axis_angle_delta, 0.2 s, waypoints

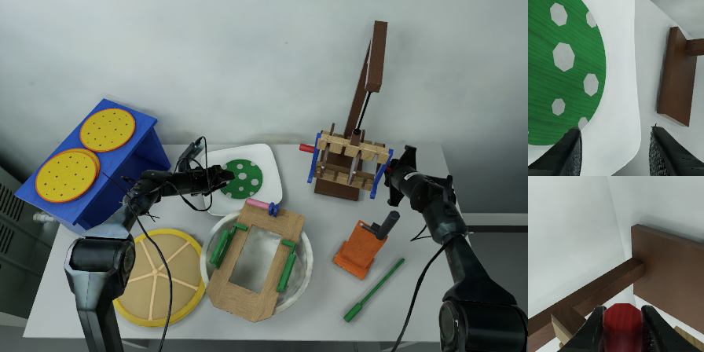R 470 -311 189, 74 3 -68, -66 22 -71, 17. L 493 114 100, 41 -71 -58, 6 -61 79, 35. Camera -2 -11 944, 51 2 -86, 0 -100 -2

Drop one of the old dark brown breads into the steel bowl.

right position: 0.0 0.0 0.0; rotation: 0.57 0.22 -0.79 0.7; gripper: 0.0
left position: -2.0 -5.4 3.9; rotation: 0.80 -0.60 0.00 19.9; gripper: 2.9
